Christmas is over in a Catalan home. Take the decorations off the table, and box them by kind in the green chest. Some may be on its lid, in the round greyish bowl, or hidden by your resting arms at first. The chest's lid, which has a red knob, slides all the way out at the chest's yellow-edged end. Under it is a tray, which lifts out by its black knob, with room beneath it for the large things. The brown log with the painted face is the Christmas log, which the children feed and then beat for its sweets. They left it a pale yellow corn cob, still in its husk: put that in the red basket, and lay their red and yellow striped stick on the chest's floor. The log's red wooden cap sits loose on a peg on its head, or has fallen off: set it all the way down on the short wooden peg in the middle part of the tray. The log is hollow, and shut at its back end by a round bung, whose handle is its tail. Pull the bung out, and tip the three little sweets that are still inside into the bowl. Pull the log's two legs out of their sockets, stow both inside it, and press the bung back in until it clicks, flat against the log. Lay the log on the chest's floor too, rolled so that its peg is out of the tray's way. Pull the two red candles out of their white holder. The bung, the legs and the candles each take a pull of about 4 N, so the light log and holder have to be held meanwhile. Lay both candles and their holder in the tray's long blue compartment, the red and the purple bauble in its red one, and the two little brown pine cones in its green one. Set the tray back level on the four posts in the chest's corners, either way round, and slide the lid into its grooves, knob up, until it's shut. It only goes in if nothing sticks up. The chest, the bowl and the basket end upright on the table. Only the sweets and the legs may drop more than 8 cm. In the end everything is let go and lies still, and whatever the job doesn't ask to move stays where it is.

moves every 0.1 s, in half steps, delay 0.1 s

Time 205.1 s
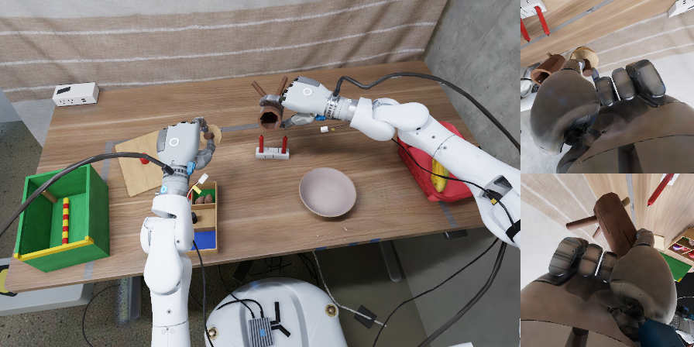C557 R513660403452577541565563458057e615621310 L470651375512575565457445572015e467665227

R560508497511490484490
R563514489512486482490
R561516491509490483490
R559516491509492483490
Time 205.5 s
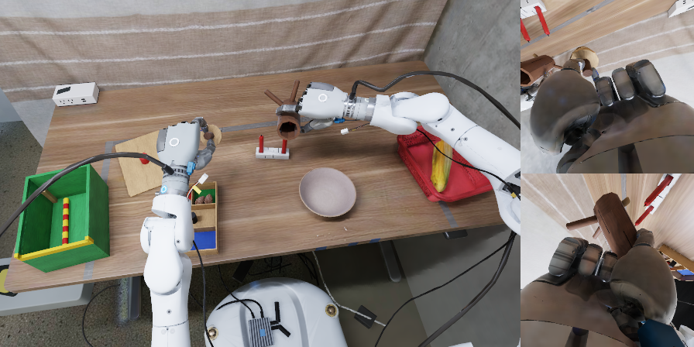C557 R525664400458580543576557469057e620615310 L470651375512575565457445572015e467665227

R560522485512488482490
R554522486509488483490
R548530483508492487490
R547540478508492487490
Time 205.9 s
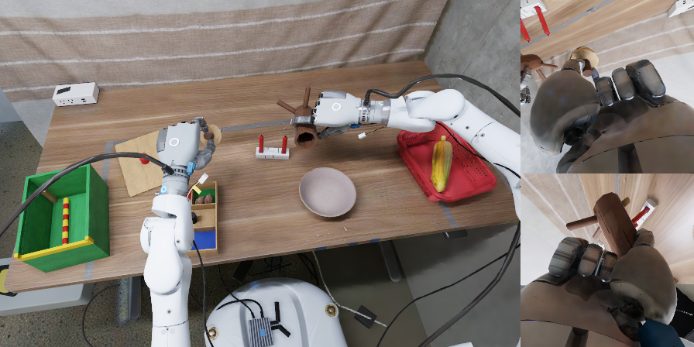C557 R536668397464581546585549479057e624612308 L470651375512575565457445572015e467665227

R548550472507492487490
R542548473506492489490
R537542478506494489490
R530538481506496491490
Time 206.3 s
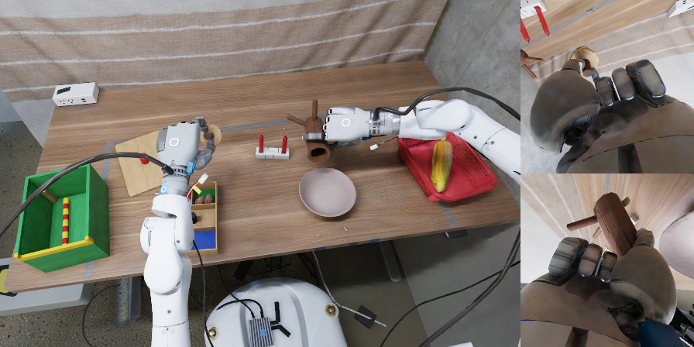C557 R545677392468582548590542487057e628612305 L470651375512575565457445572015e467665227

R523528484505496495490
R521524486503496494490
R513516494
R509512496
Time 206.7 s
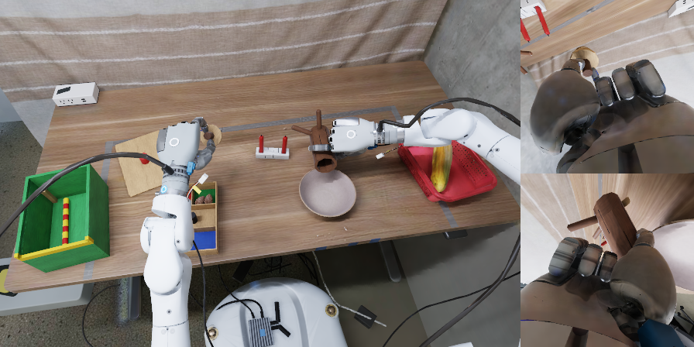C557 R549682389471582549592538491057e630612303 L470651375512575565457445572015e467665227

R509512496502498498490
R513514494
R511512496503498496490
R511512496
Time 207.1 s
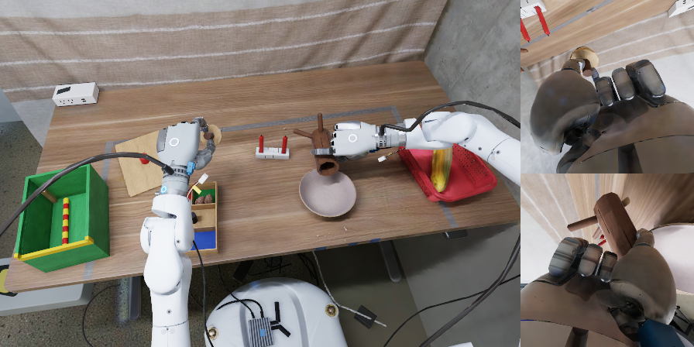C557 R551684388471582549593537493057e630612302 L470651375512575565457445572015e467665227

R509510496
R509510498502498498490
R506506499
hold
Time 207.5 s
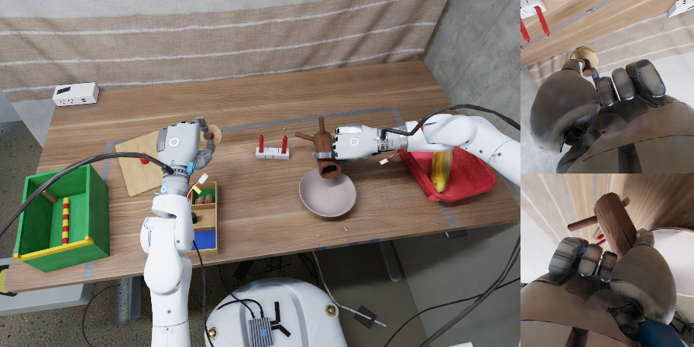C557 R552686386472582550593536494057e631612302 L470651375512575565457445572015e467665227

hold
hold
hold
hold
hold
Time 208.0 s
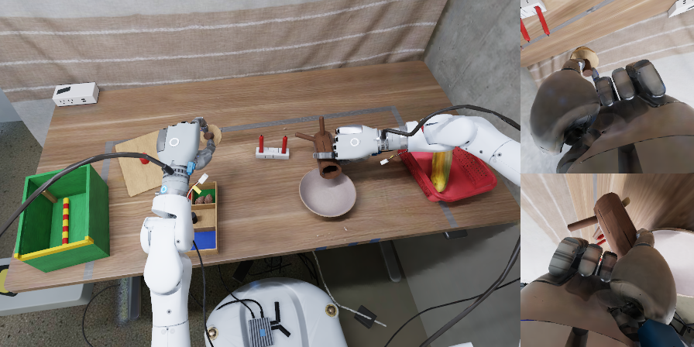C557 R553686387472582550593536494057e631612301 L470651375512575565457445572015e467665227

R500500500506502499490
R500500500512502500490
R500500492524500500490
R500502490533500500490
R501504484535500500490
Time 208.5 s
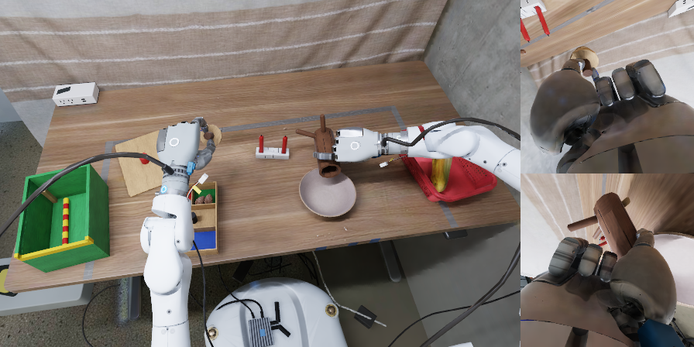C557 R553685387472574561593536498057e635612297 L470651375512575565457445572015e467665227

R501508484533500500490
R501506484533500498490
R499506484535500498490
R499506482535500500490
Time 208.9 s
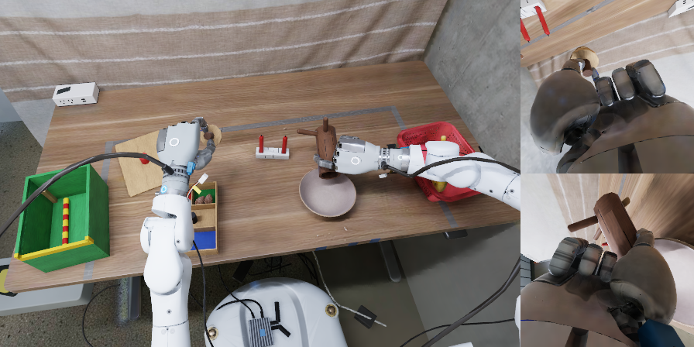C557 R553685386473556578593535508057e640613289 L470651375512575565457445572015e467665227

R500512476532500502490
R500514476533500500490
R500514476531500500490
R499512482518500501490e500526480
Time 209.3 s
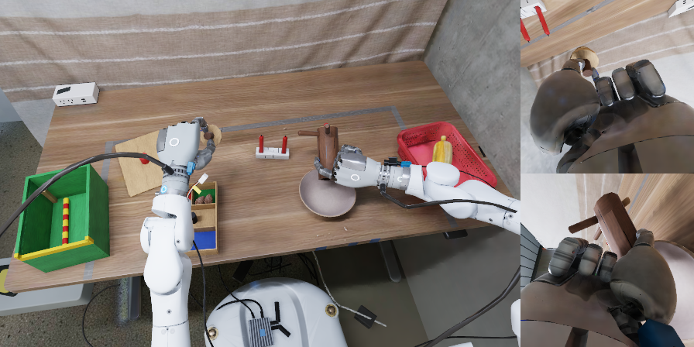C557 R553685383472534590593532517057e641616284 L470651375512575565457445572015e467665227

R499512484518502501490e496530479
R500504488528502501490
R500506488520502502490
R501510492512502500490
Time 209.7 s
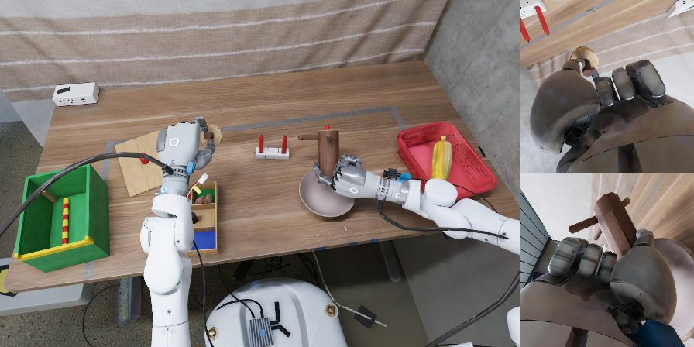C557 R553686380472518594593529522057e640621281 L470651375512575565457445572015e467665227

R501504494514500501490
R499504496508500501490
R500506498
hold
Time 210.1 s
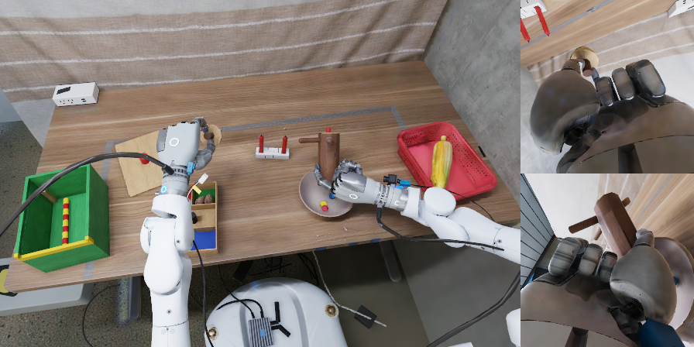C557 R553686379472511595593527524057e640624280 L470651375512575565457445572015e467665227

hold
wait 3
L511512498495506503490
L519522495491512506490
L534536490484520511490
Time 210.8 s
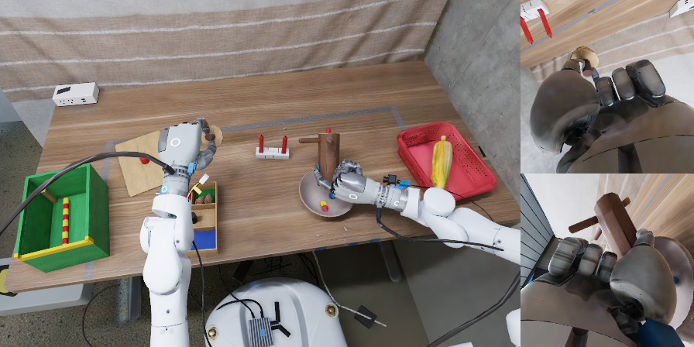C557 R553687379472511595593527524057e639624280 L472652374512577563460446574015e465665227

L543546488479524514490
L528528493488516510490
L530528493488518510490
L543542490481524513490
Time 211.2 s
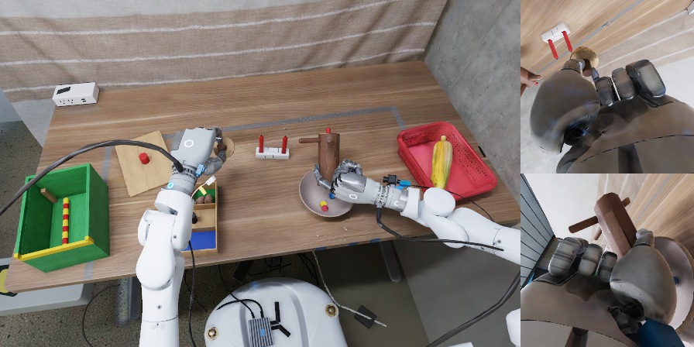C557 R553687379472511595593527524057e639624280 L478659372514584552474452584015e460664229

L529530495486516510490
L531528496488518510490
L543542490481526513490
L530530493486518510490
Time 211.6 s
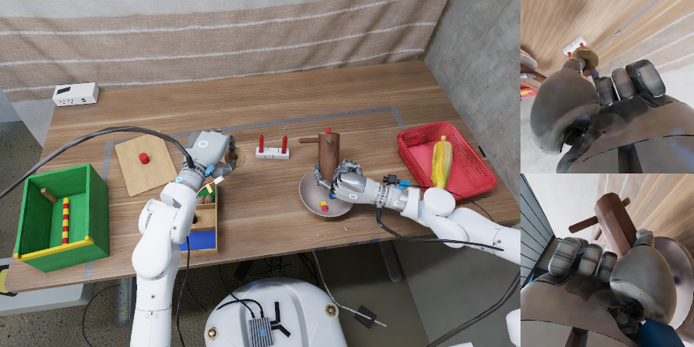C557 R553687379472511595593527524057e639624280 L486667370514591540490461592015e455663233

L531528496488516510490
L545542490481524513490
L534530492486518510490
L529528495486518510490
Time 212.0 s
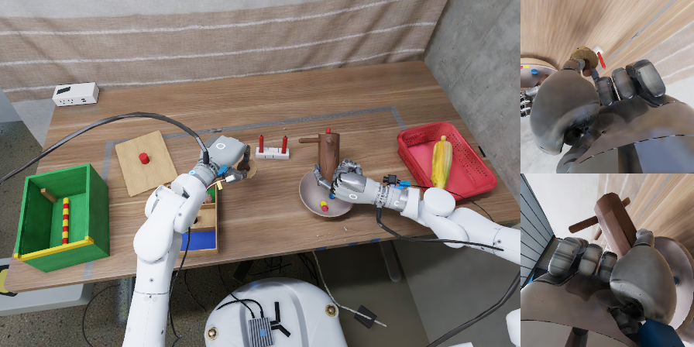C557 R553687379472511595593527524057e639624280 L493674368512595528506472596015e451661240

L543542490481524513490
L532530494488518510490
L534528494488518510490
L541542489479524514490
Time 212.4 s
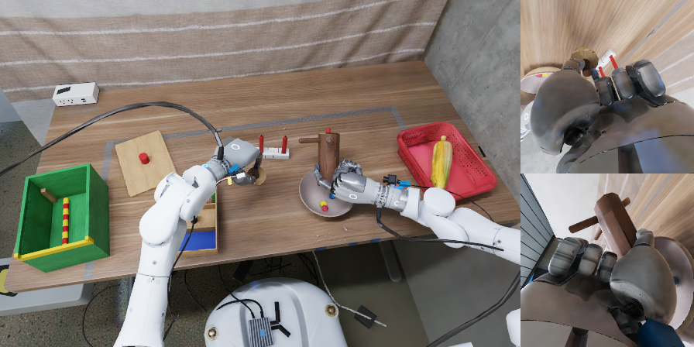C557 R553687379472511595593527524057e639624280 L499681366508598517520482596015e449659247

L532530494486518510490
L525532499490514508490
L530552493488516510490
L526544493489514506490
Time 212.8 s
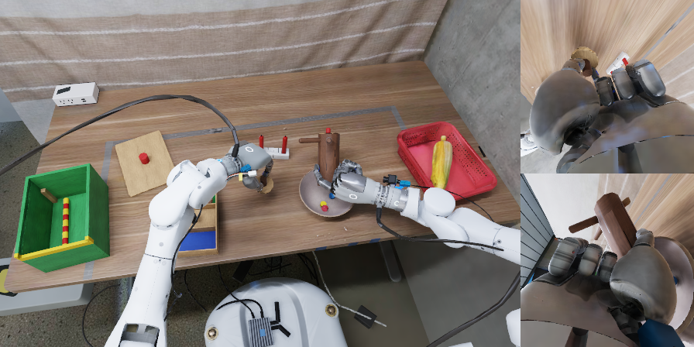C557 R553687379472511595593527524057e639624280 L505689365502600506532494594015e449657255

L514546499495506503490
L506560501
L507554495
L505536493
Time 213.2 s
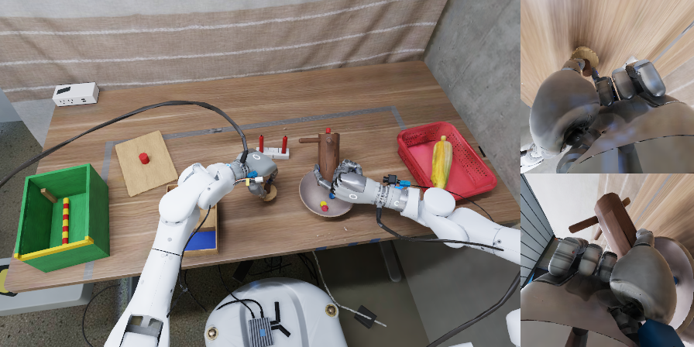C557 R553687379472511595593527524057e639624280 L507699365500600503536497593015e449656257

L502514498498502500532
L502506498498502500532
L502500500500502500523
hold
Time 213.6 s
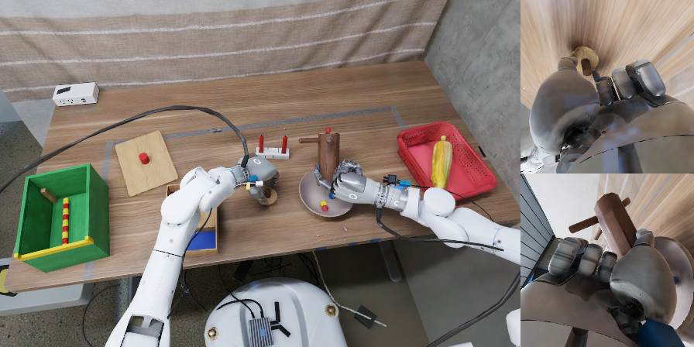C557 R553687379472511595593527524057e639624280 L507702364500600502537498593039e450656257

hold
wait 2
L500460498
L500418498
L499390508502498498530
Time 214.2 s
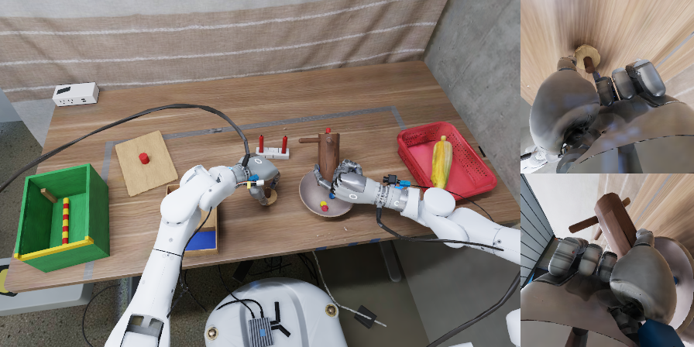C557 R553687379472511595593527524057e639624280 L508698363500600501538500593041e449656258

L498388510502498498530
L499430508502500498515
L499470508
hold
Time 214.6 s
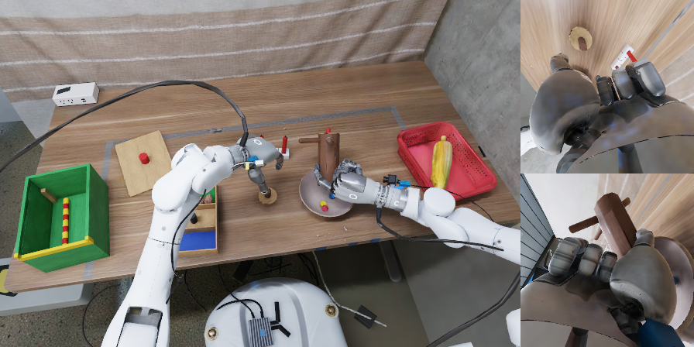C557 R553687379472511595593527524057e639624280 L508681364501600502538498593070e449654261

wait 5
L504500499e501502496
L514500499503498494500e504506491
L531498498505496487500e506510481
L548498495504496478500e507514471
L558496495507494471500e511518465
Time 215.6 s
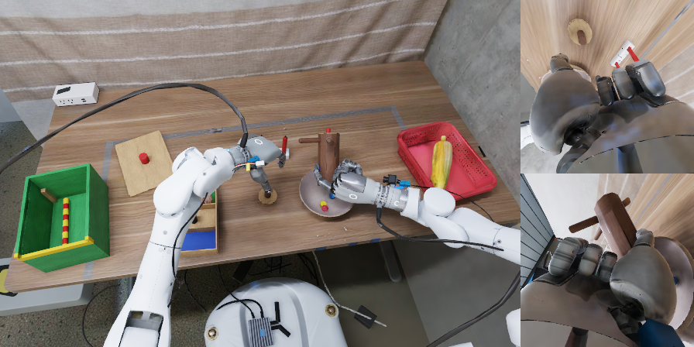C557 R553687379472511595593527524057e639624280 L511680364507600504535493593070e450656259

L562492493508490467500e512520456
L563490489509488463500e514522448
L561484489510486459500e515522442
L551480489510482457500e516520438
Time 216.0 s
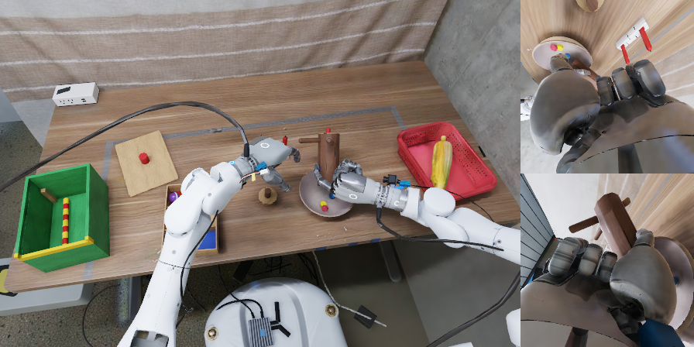C557 R553687379472511595593527524057e639624280 L523677365531594513524479595070e452659250

L540478491510476457500e517518432
L526476491512474457500e519516428
L513476486512472459500e520514426
L495478485509468461500e520510424
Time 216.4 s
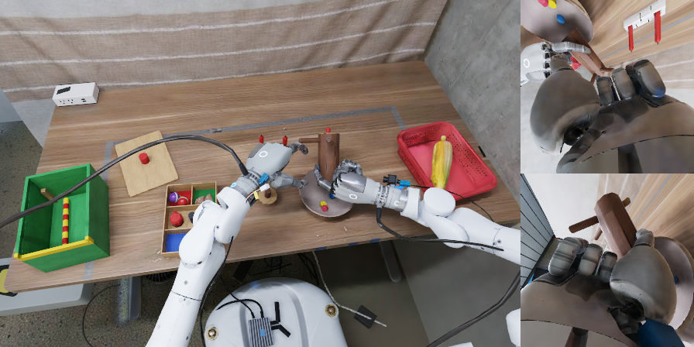C557 R553687379472511595593527524057e639624280 L529670365554579530499465594070e456663238

L481482482509466463500e520506424
L468488478510464467500e520504424
L458494472509462471500e518500426
L451498467507462475500e517496430
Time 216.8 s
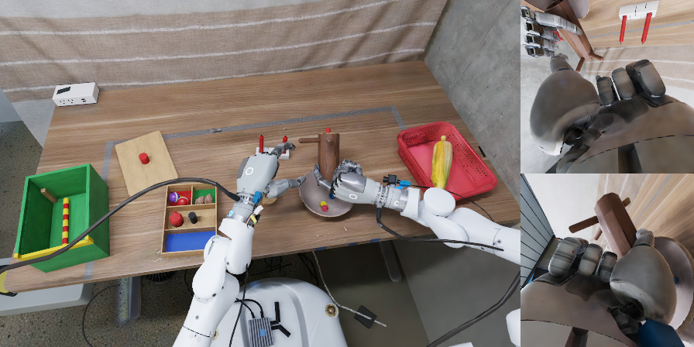C557 R553687379472511595593527524057e639624280 L522665363561560552466461585070e459664224

L450502464506464479500e516494436
L448504462505468483500e515492442
L450506460503470486500e514492448
L454506463502474490500e513490454
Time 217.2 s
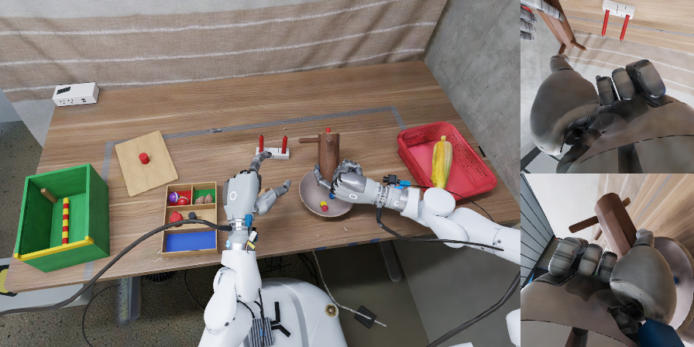C557 R553687379472511595593527524057e639624280 L511664357553548570440463571070e462663212

L463506467503478493500e511492463
L472506474501484494500e507494473
L487506483501492496500e505496485
L498500491e501498492
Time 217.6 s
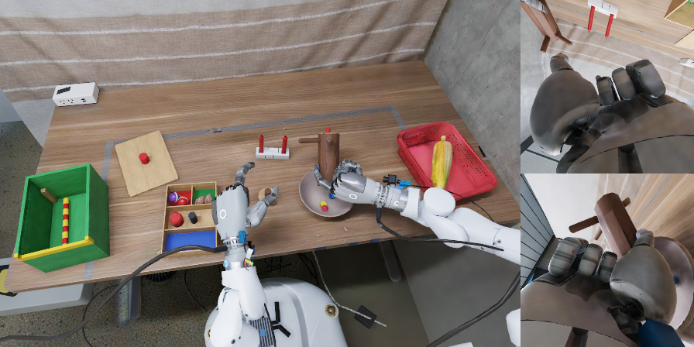C557 R553687379472511595593527524057e639624280 L503664351545545577429465561070e464661205

hold
hold
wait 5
R500452500
R500404500
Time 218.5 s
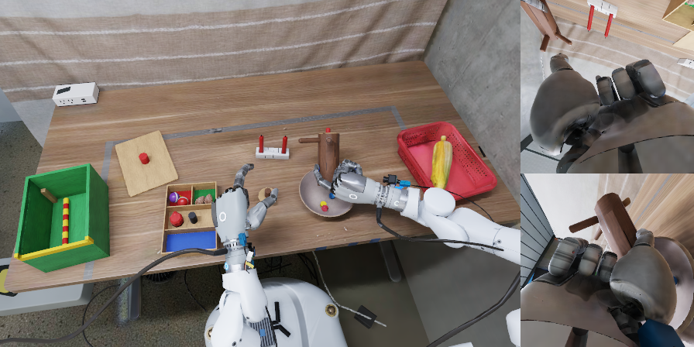C557 R553686379472512595593528523057e640623280 L503664351545544578428466561070e464661205

R500420502
R498466502
hold
hold
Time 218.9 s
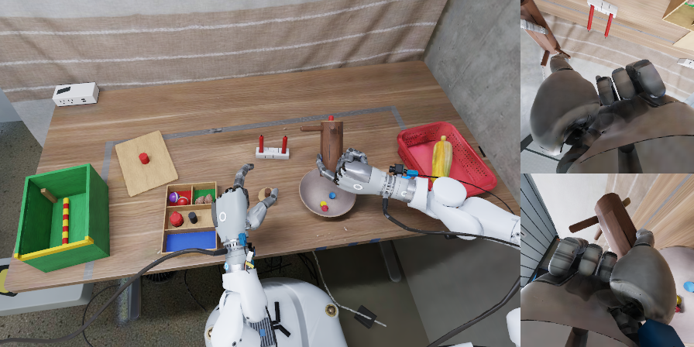C557 R553674379472511595593528524057e644615279 L503664351545544578428466561070e464661205

hold
R496500497e500500500
R483496493497500507490e498508500
R464488487492500519490e494518501
R442478481486500530490e488530500
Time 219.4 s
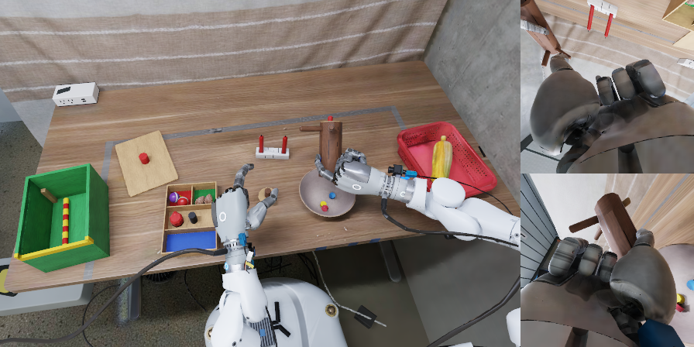C557 R551674379473512595592531523057e643617279 L503664350545544578428466561070e464661205

R427472474483500537490e484538497
R418464468479502545490e480546496
R415456466474502552490e477552494
R417450466471502560490e472558489
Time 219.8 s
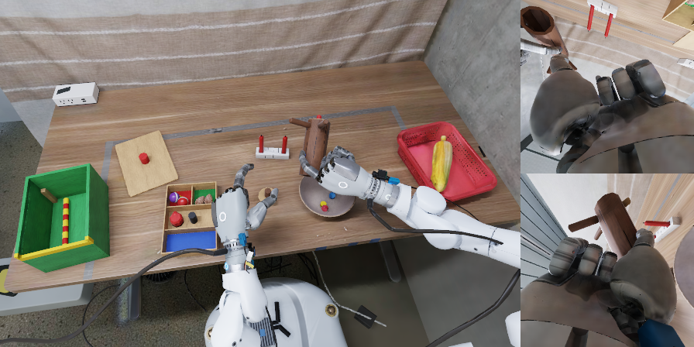C557 R537668375471517594580558514057e640624278 L503664350545544578428466561070e464661205

R423446467468504563490e466564484
R430446471463506566490e463566479
R440446473461508568490e460566472
R451450477459508570490e455566467
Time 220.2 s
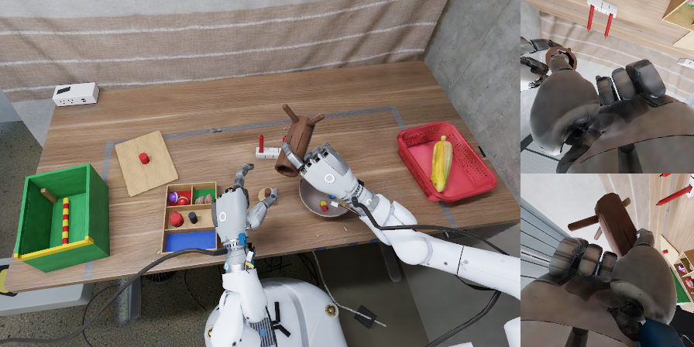C557 R524658370465526590546588492057e633636275 L503664350545544578428466561070e464661205

R463458479456508571490e452564461
R475466483454512571490e449562456
R483476485452512570490e448558452
R486484485453512568490e447552447
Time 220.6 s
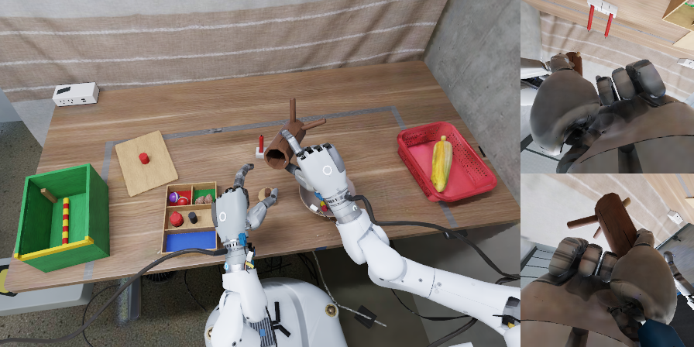C557 R518651367456536583498591459057e624648268 L503664350545544578428466561070e464661205

R493494484453512565490e447546445
R495500483454512563490e447540443
R495508483454512559490e447536443
R495510481457510555490e449530446
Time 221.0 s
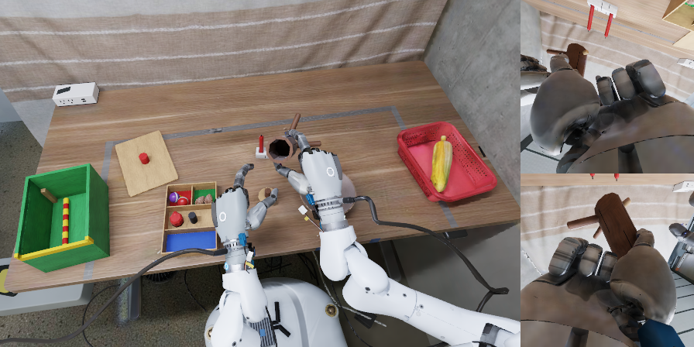C557 R516652365445542573457561433057e614657258 L503664350545544578428466561070e464661205

R496510479460510552490e453524446
R496510479465508544490e456518451
R493510480470508539490e461514456
R495508483475506534490e466510463
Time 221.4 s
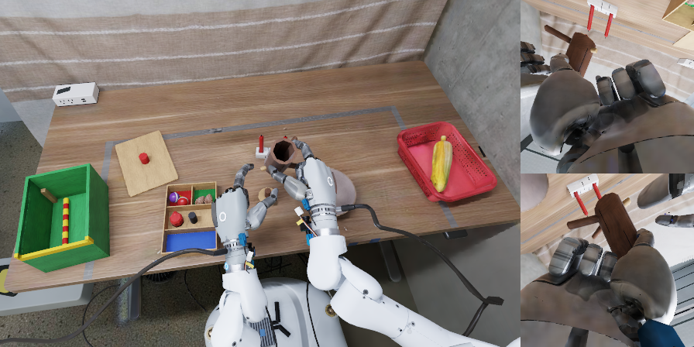C557 R514656361435541564439522424057e605661248 L503664350545544578428466561070e464661205

R495504485481504527490e473506471
R498500489486504520490e480504478
R499496494492504511490e486502487
R500496498497502506490e493502495
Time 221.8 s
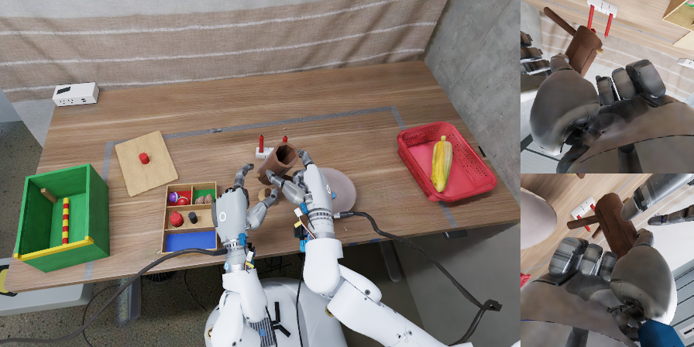C557 R513658358430539561435502424057e600663243 L503664350545544578428466561070e464661205

R500494498
R500494500
R500494500
R500494500
R500496500
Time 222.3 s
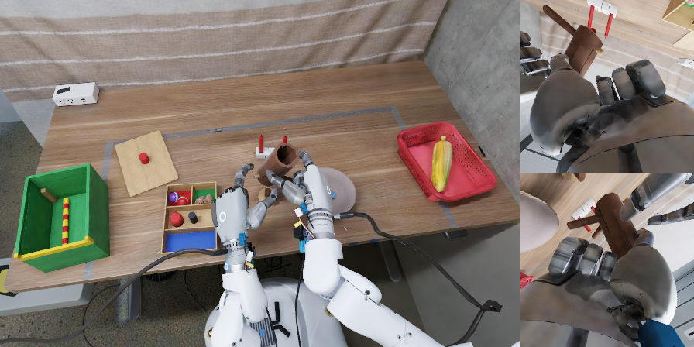C557 R513658358430538560435500424057e599663243 L503664350545544578428466561070e464661205

hold
hold
hold
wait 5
L501506504500500500514
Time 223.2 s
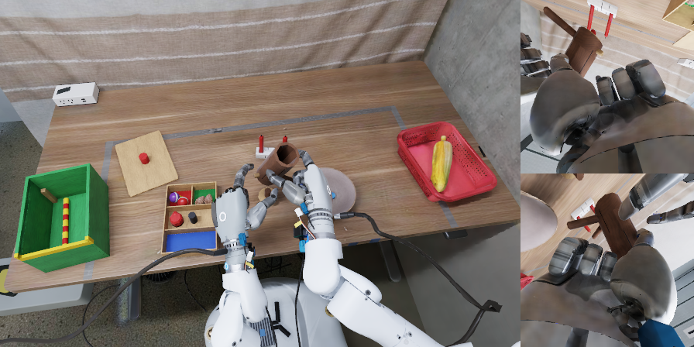C557 R513658358430538561434500424057e599663243 L503664350545544578428466561070e464661205

L504510511500500502514
L508518522500500502507
L511522528
L513524531
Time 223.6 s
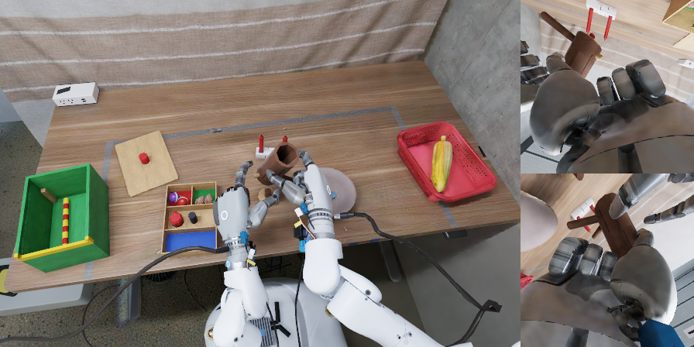C557 R513658358430538561434500424057e599663243 L504667353544545578429465561082e465662207

L513520527
L510512520
L511508518
L511506516
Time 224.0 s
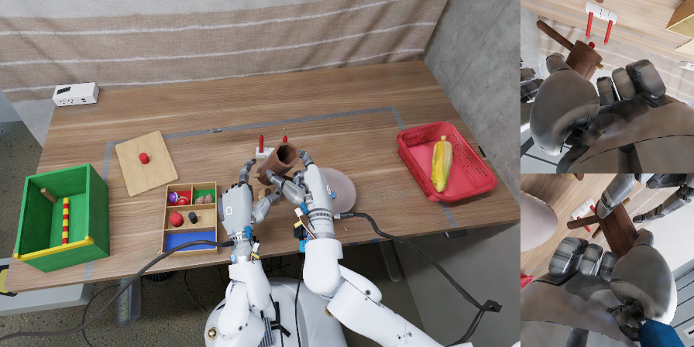C557 R513658358430538561434500424057e599663243 L506671357544545578429465561082e467663212

L509506516
L510506514
L506504511
L508502510
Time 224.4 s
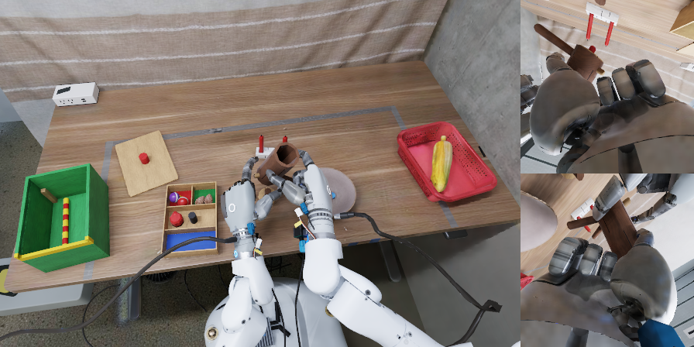C557 R513658358430538561434500424057e599663243 L507673360544545578429465561082e468664215

L508502512
L508502510
L505500505500500502460
L504498503500500502460
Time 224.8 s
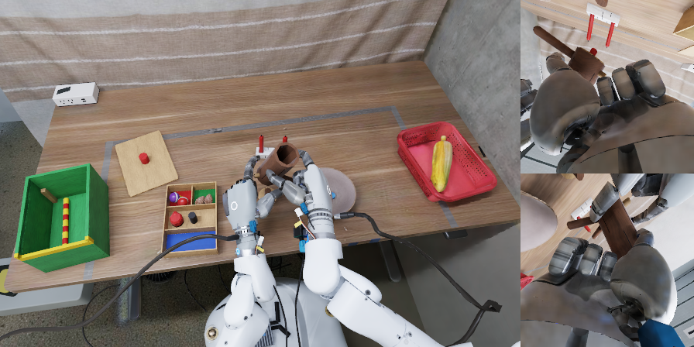C557 R513658358430538561434500424057e599663243 L508674362544545578429465561071e468664217

L502498502500500500460
L502498502500500500460
L502498502500500500460
L502498502500500500460
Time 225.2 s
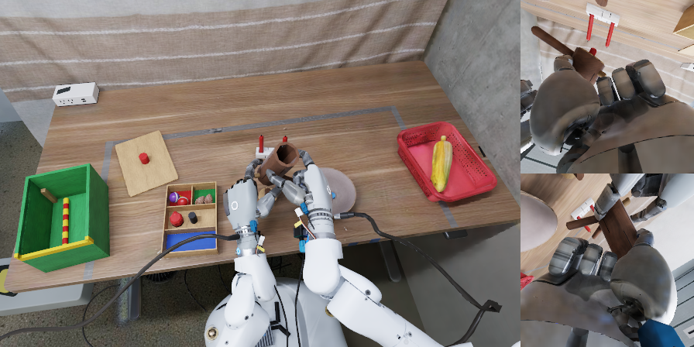C557 R513658358430538561434500425057e599663243 L508674362544545578429465561057e469664217

hold
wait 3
R498500500500500500532
R498500500500500500532
R498500500500500500524
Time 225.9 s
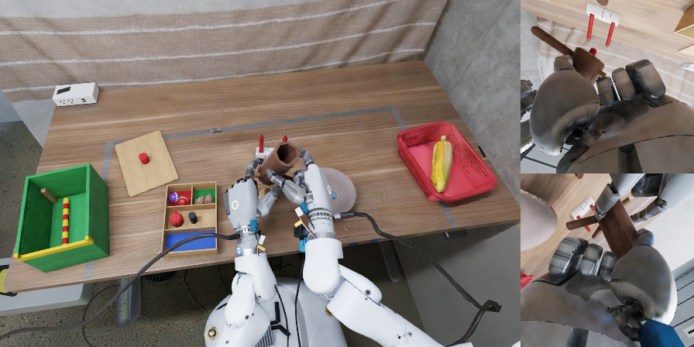C557 R513658358430537561434500425069e599663243 L509674362543546578429465561057e469664217

R500500500
hold
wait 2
R517492485
R531484473
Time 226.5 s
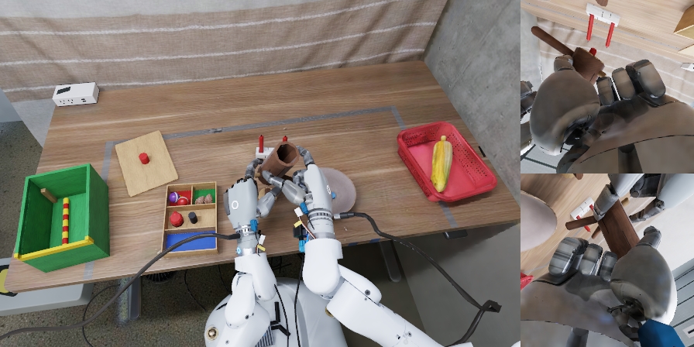C557 R514657358430537561434500425083e600663242 L509674362543546578429465561057e469664217

R536486472
R523494484
R519496485e507494471
R519494485e506494469
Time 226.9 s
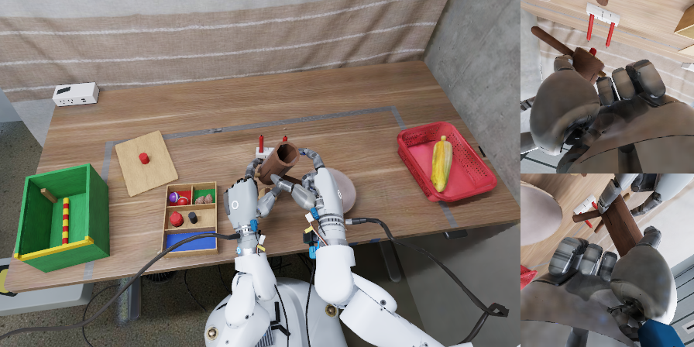C557 R518654354430537561434500425083e604661238 L509674362543546578429465561057e469664217

R519494485
R516494489
R514494490
R512496490
